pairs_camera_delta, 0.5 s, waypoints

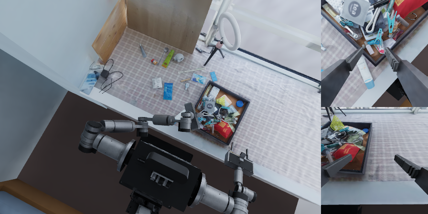R 508 258 1246, 34 -56 75, 90 43 -9, 92. L 238 70 1293, 35 10 93, 24 95 -19, 46. Camera 1408, 0 -20 -98

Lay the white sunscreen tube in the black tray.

R: rotation rx=-0.1 ry=+0.0 rz=+0.0 | L: position x=-108 y=+0 z=+53 rotation rx=+1.7 ry=-0.7 rz=-24.5 grip=+18
